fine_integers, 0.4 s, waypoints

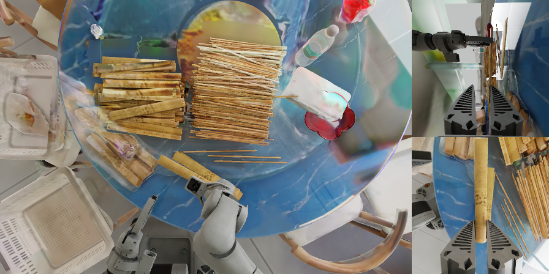R 545 -217 114, -1 0 -100, 88 -47 -1, 32. L 511 -11 149, 90 -43 0, 0 0 -100, 46. Camera 667 -175 1007, 6 -1 -100, 1 -100 1
54481,-21689,11399,-26876,-16121,63,3187,51052,-1093,14878,-9628,15325,-15262,4556

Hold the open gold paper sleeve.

55196,-13880,14399,-25044,-18929,38,3044,51004,-1087,14904,-9608,15326,-15262,4559
